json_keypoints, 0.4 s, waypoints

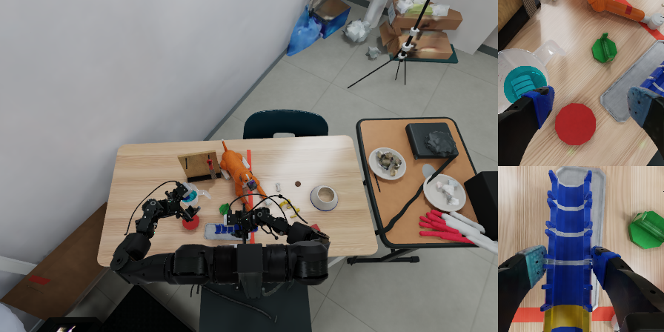R 202 78 81, 2 62 -78, 100 1 3, 38. L 284 226 169, 39 -54 -75, -73 -68 11, 62. Camera -122 -6 1276, 46 1 -89, -2 -100 -1
{"right": {"points": [200.0, 3.4, 175.4, 173.2, 77.7, 80.6, 230.8, 78.0, 82.0]}, "left": {"points": [237.7, 290.4, 258.4, 254.0, 197.9, 173.1, 313.9, 253.5, 163.9]}}

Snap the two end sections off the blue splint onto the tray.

{"right": {"points": [196.8, -24.2, 226.6, 186.3, 39.0, 124.7, 206.2, 40.9, 125.7]}, "left": {"points": [213.5, 268.5, 245.2, 219.8, 168.1, 167.9, 289.3, 211.5, 160.9]}}
